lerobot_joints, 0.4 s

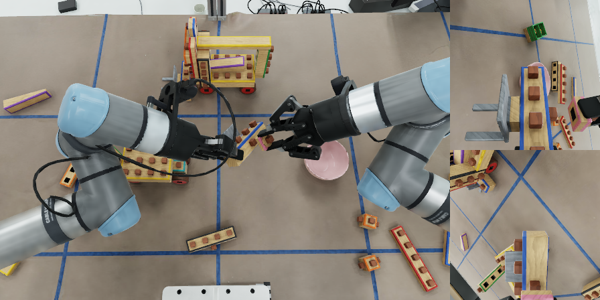R joints 42 -70 102 -28 131 133, 413 -114 254, 0 75 -66, -64 -50 -58, 31. L joints -32 -126 -94 -146 -121 -82, 388 -42 228, -1 -76 -66, -17 -64 75, 32. Camera 186 -21 805, 35 -1 -94, -2 -100 0
{"right_j1.pos": 42.3, "right_j2.pos": -69.8, "right_j3.pos": 101.9, "right_j4.pos": -27.8, "right_j5.pos": 130.6, "right_j6.pos": 132.7, "right_grip.pos": 35, "left_j1.pos": -32.1, "left_j2.pos": -126.5, "left_j3.pos": -93.6, "left_j4.pos": -145.8, "left_j5.pos": -121.3, "left_j6.pos": -82.4, "left_grip.pos": 37}

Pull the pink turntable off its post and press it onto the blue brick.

{"right_j1.pos": 41.6, "right_j2.pos": -68.9, "right_j3.pos": 99.9, "right_j4.pos": -26.7, "right_j5.pos": 130.4, "right_j6.pos": 133.0, "right_grip.pos": 1, "left_j1.pos": -32.1, "left_j2.pos": -126.5, "left_j3.pos": -93.6, "left_j4.pos": -145.8, "left_j5.pos": -121.3, "left_j6.pos": -82.4, "left_grip.pos": 0}
